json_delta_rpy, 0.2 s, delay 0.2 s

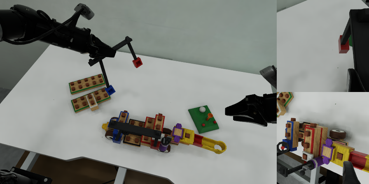R 287 -231 231, 14 63 -76, 11 -78 -62, 36. L 387 142 295, 36 -73 -58, -69 -63 36, 21. Camera 21 -22 643, 56 12 -82, 21 -98 0

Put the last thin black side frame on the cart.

{"right": {"position": {"x": -0.1, "y": -0.2, "z": -0.5}}, "left": {"position": {"x": -7.3, "y": -9.9, "z": -8.9}, "rotation": {"roll": 4.3, "pitch": -3.0, "yaw": -6.7}, "grip": 0.00}}
